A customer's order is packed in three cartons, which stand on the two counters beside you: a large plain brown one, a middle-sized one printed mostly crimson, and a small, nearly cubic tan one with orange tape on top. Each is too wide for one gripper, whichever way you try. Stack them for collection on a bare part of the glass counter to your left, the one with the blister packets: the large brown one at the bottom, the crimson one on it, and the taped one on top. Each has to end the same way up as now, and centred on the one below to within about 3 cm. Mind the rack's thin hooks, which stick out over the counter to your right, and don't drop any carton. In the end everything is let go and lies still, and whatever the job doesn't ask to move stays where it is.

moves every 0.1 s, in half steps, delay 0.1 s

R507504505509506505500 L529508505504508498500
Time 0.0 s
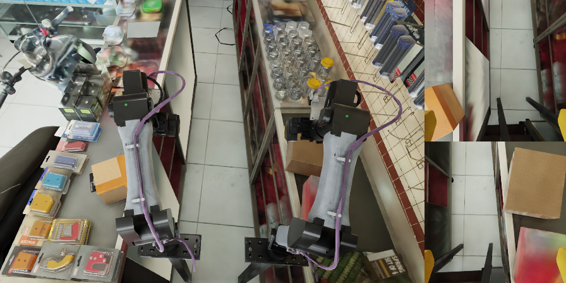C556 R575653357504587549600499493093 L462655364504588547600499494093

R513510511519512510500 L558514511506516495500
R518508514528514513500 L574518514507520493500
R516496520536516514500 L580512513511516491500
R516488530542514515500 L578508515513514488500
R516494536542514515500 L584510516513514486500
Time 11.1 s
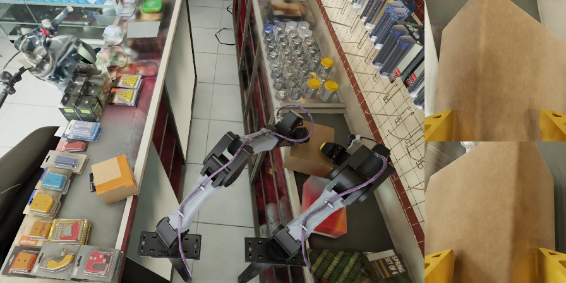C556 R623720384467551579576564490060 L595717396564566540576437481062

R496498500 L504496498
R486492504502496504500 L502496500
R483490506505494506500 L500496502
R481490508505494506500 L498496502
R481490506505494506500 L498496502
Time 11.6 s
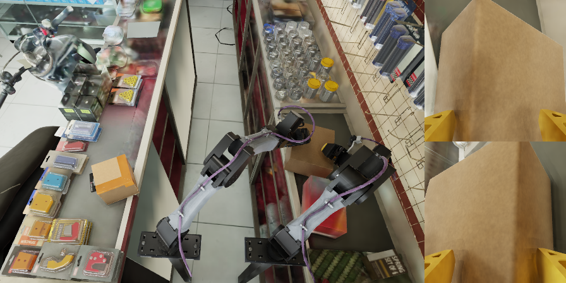C556 R625721383470554579577563487059 L596717395564566540576437481062

R481490508505494506500 L498496504
R481490508505494506500 L498496504
R481490506505494506500 L496496504
R481488508505494506500 L496496504
R485490506509494507517 L493504505500502498531
R491492505511494507517 L489510505500502498531
R491492505511494507510 L483514506498502500517
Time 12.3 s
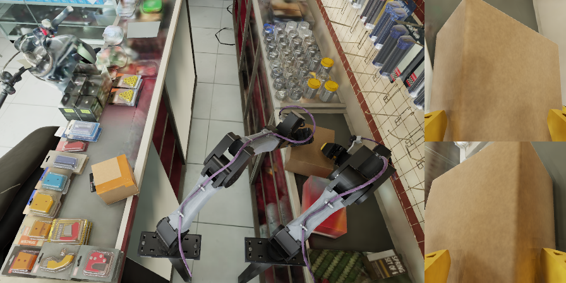C556 R624721384468552579576564488075 L598715394567563539573435478092

R494496505511494505500 L471528511496498504500
R496498504511496505500 L467536512497498506500
R496498504511496505500 L465542514497498506500
R496498504511496505500 L465546512497500506500
R496498504511496505500 L463550512495500507500
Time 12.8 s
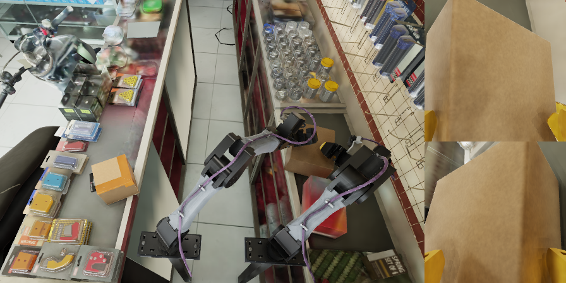C556 R624721384467551580576565490076 L599715394568562539572435477092

R496498502511496505500 L463552512495500509500
R496496502508496503500 L463550510493498509500
R494496503506496503500 L463548510493498511500
R494496503506496503500 L463548512493498511500
R494496503506496503500 L463548512493496511500
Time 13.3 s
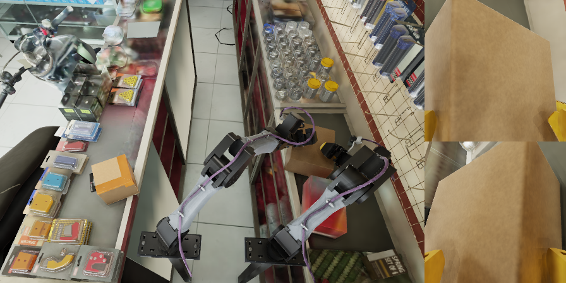C556 R624721384466549581575565492076 L599716394570561538571434476092

R496496502506496503500 L463548512493496511500
R496496502506496503500 L463548512493496511500
R496496502506496503500 L463548512493496511500
R496496502506496501500 L463548512493496511500
R496496502506496501500 L468546506493498511500
R496496502506498501500 L473540507495498509500
R496496502 L479528508497496508500
R496496502 L483524508499496506500
R494498503 L483522508499496506500
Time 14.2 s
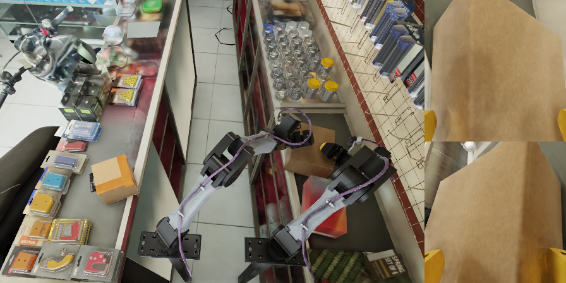C556 R624721384466548581575566492076 L597719393569563536572434477092

R494498501 L483522510499496506500
R494498501 L485518510499496506500
R494500501 L485518510499496506500
R494500499 L485516512501496506500
R494500499 L485518512501496506500
R494500499 L485516512501496506500
R494500499 L485516512499496506500
R494500499 L485516512499496506500
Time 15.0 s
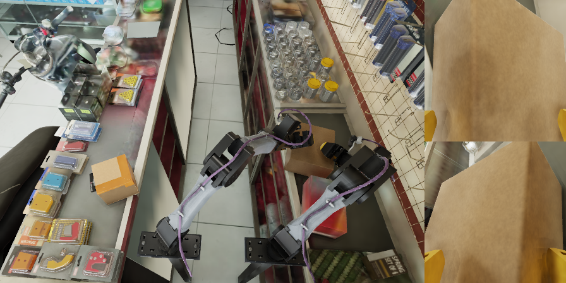C556 R624721385466547581576565494076 L596719393569563536572435477092

R496500498 L485516512499496506500
R496500498 L485516512499496506500
R496500498 L485518512499494506500
R496500498 L487516510499496506500
L489516507499496506500
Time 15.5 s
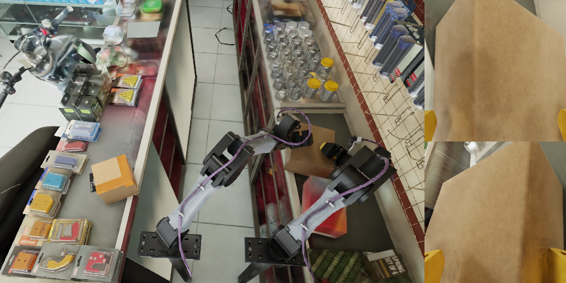C556 R624721385466546582576565495076 L596719394569563536572435477093

L491516505499496506500
L492516503499496506500
L492516503499496506500
L492516503499496506500
L492516503499496506500
L492516503499496506500
L492516503498496504500
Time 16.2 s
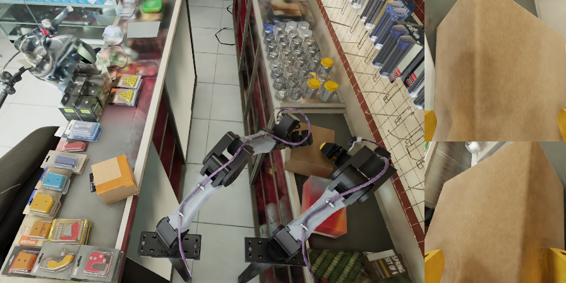C556 R624720385465546582575566495076 L595720394568564536572435477093

L494514505
L494512505
L494510505
L494508505
L494508505
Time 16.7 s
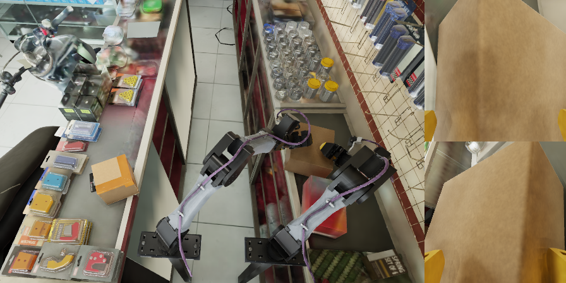C556 R624720385465546582575566495076 L595720394568564536573435477093

L494508505
L494508505
R487500526498500498500 L507494523502502500495
R474496553 L517480542502506498495
R466494572497502494500 L529464557505508493500
R455486578502496496493 L533434541507516487492
R450476572506492499493 L544410513508524479492
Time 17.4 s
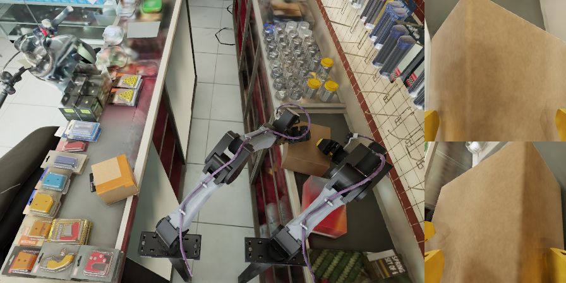C556 R620721391465547581574567493074 L594721405565565539575437479085

R447468566509488505500 L563384487509532471495
R464468552510490503500 L578388465508534469500
R434442540508486503500 L554374447508534469500
R399416532509482505500 L525364435505532469500
R403418529509480505491 L524372431503532471486
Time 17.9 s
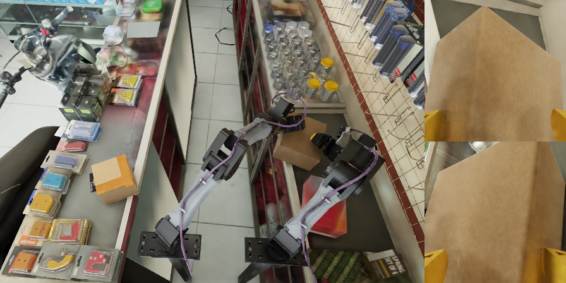C556 R614720395463548579571570491070 L589719410564566539576439480081

R418420525510482503491 L545350438508532467486
R444432523512484503495 L578338439514534460492
R454444517512486503500 L594342429513536458500
R455444515512486503500 L594344429514536460500
R456444517512486503500 L594344429514536460500
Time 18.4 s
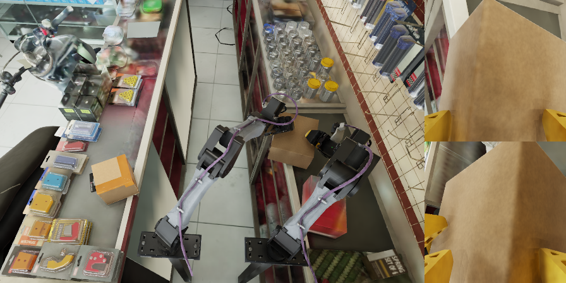C556 R609717397461549578571570492062 L582720412561569539579441483068

R456442517512484501500 L594344429513536458500
R456442517514484500500 L596344429513536458500
R456442517514484500500 L594344429513536458500
R456442519514484500500 L596342429513536458500
R456442519514484500500 L596344429513536458500
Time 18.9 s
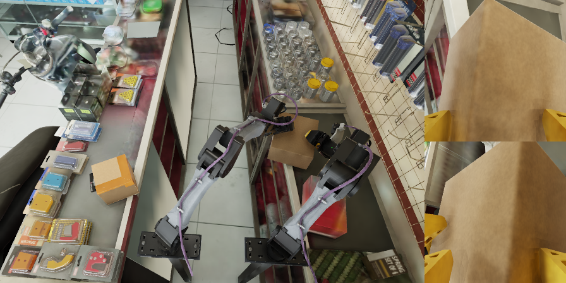C556 R609718396461549578570570491062 L582720412561569539579441483068

R456442519514484500500 L596344429513536458500
R456442517514484500500 L596344429513536458500
R500500500500500500500 L500500500500500500500
R500500500
L504496498
L510490497
R498498502 L512488497501504494500
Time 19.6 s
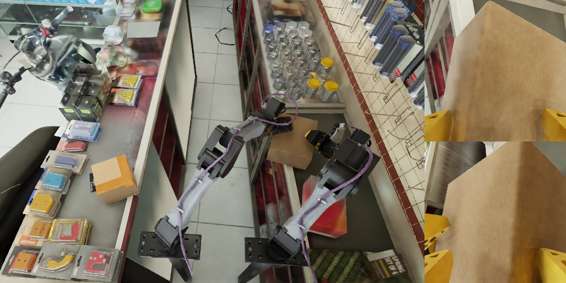C556 R609717396461549578570571491062 L581721412559571540580442485067

R498498504 L513488494501506494500
L513488494501506494500
L514488496501506494500
R502508502504500496513 L503490492503514492508
R506520499503500494513 L495492491505522489508
R508520501503500492507 L493494489503522490500
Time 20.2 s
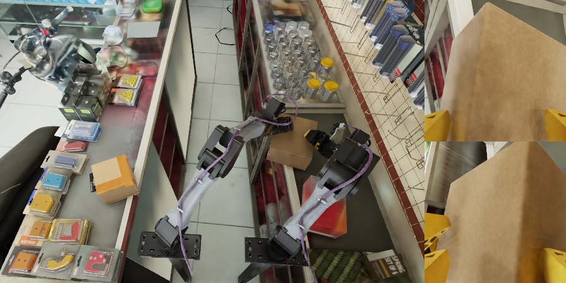C556 R608718396460549578570571491074 L582722411560570538579442482075

R512518501505502489500 L487484491505524489500
R516518500505502487500 L483482488503526492500
R518518500505502487500 L478484484503528492500
R520518498505504487500 L474486485503526494500
R522518497504504485500 L472488485502524496500
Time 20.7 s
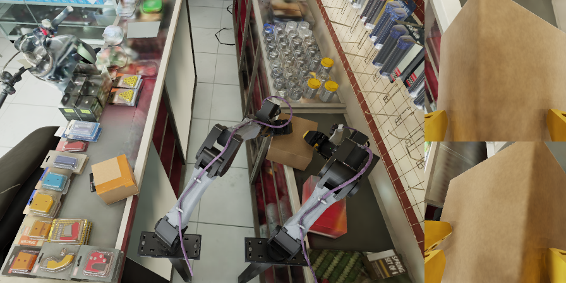C556 R608718396461548579571570492074 L581723410569565532572438470075

R524520497506504483500 L470488483504530496500
R528520499506506479500 L470490481505538493500
R528518499506506479500 L472490483504530496500
R530514501504506481500 L476490487502520498500
R530510503504506483500 L483490488498512500500
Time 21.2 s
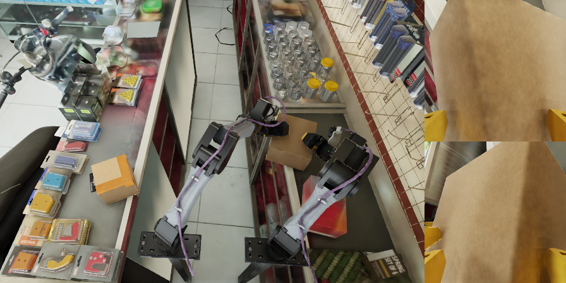C556 R607720395461547579572569494074 L579723409575562523565437457075

R533508504504508483500 L485490490498508500500
R532508502504508483500 L483490490496506500500
R532510502502508484500 L483490492496504500500
R533508504502508484500 L483490492
R533508504502508484500 L483490494
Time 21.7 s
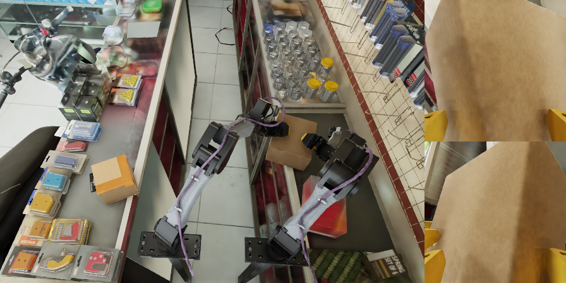C556 R607721395461547579572569494074 L579723408576561522564437456075

R533508504502508484500 L483490494
R533508504502508484500 L483490494
R533508504502508484500 L483490494
R533508504502508484500 L483490494
R530508503500506486500 L483490494
R524510501499506490500 L483490494
R516508500499504494500 L485490496
R514508500500504496500 L490490499
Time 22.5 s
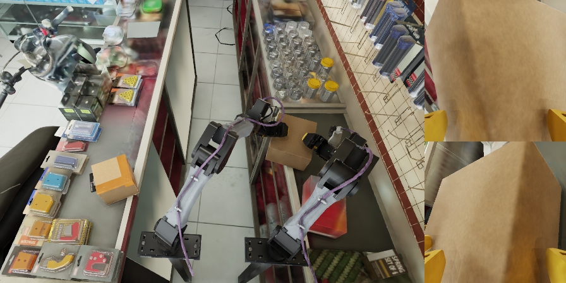C556 R608721396465548580576565494074 L578723407576562520563436456075

R514508498 L492490501
R512508499 L494490501
R512508499 L494488501
R512508497 L494488503
R512508497 L494488503
R512508497 L494488503
R512510497 L494488503
R512508497 L494488503
R510508499 L494488503
R510508499 L494488503
R497516488496504500492 L514486478498504498506
R483522478496506502493 L531484452494510499506
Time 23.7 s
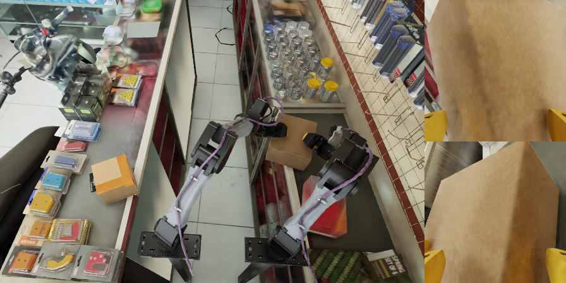C556 R609721396465548581576564494073 L578723407576562519563436456076

R484520480496506502500 L531484454494510499500
R481498478500500504500 L540470443495514493500
R472490467499496510500 L545458432497518488500
R462478464500492514500 L546438430500518484500
R452466467502488516500 L556418431504522479500
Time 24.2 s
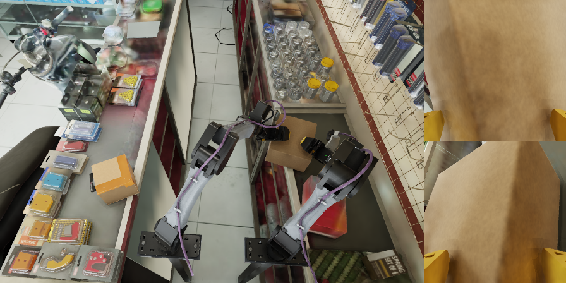C556 R606723391466547581576565494068 L578723400575564514563436456080

R454444481508484513500 L560396447509520475500
R447422494513480511500 L562376463515518470500
R436400503513476509500 L548356478517512470500
R438408505515476508500 L548364482517512470500
R427398510513474511500 L535360490515508470500
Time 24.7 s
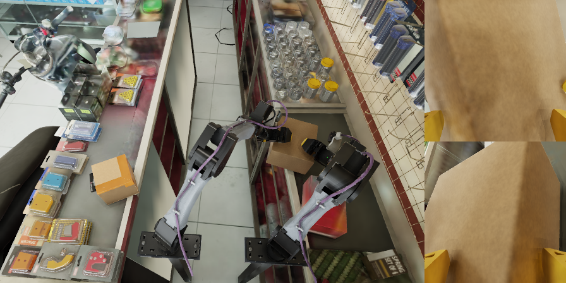C556 R606719389466547581576565493068 L578717396576564514562436455081

R409392514509474511500 L515356492513506472500
R391378519508472513500 L495348493511502475500
R405388517509476511500 L507364489511504475492
R399382518509476511500 L499362488511506475492
R389384515506474513500 L490370485511506475495
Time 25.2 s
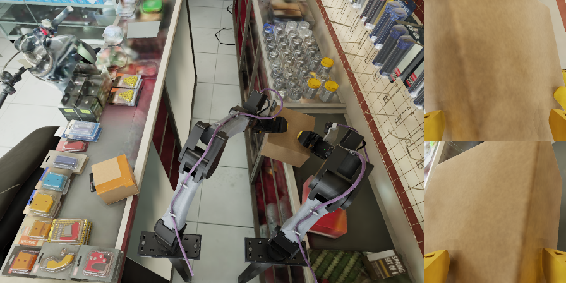C556 R598707391463547580577564498068 L570703399576562520563436457076

R375386516506472513500 L477380478507508475491
R395400512508476513500 L497396476507510475491
R398402510510478513500 L505398475509514475495
R404406507508478513500 L513404470507518475500
R389402511509476511500 L495406470505516475500
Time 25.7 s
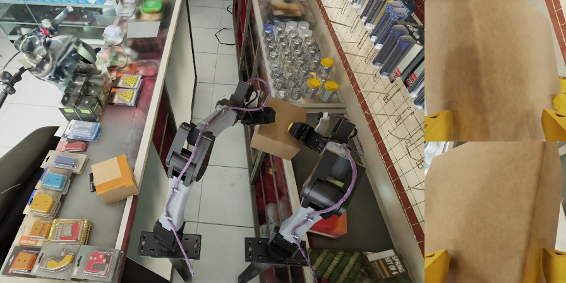C556 R586698393458548577576565501068 L558693402575561527566436462066

R377392512511474509500 L481402474507514475500
R396400510513476509500 L503408471509516475500
R404398507513478509500 L509410473511516477500
R400400507513478511500 L507414475511516477500
R382398510513476509500 L489418475509514477500
